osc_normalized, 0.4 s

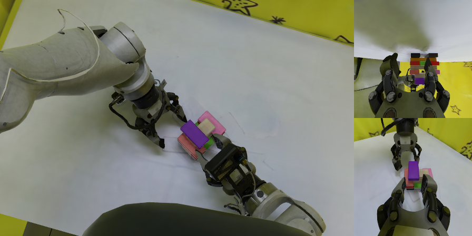R 340 -13 87, 56 76 -33, 81 -59 1, 41. L 368 69 31, -35 -51 -79, 82 -57 0, 65. Camera 188 18 1022, 21 4 -98, 21 -98 0

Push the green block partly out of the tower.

[-0.028, -0.181, -0.026, 0.003, -0.008, -0.004, -0.06, 0.000, 0.000, 0.000, 0.000, 0.000, 0.000, -0.06]
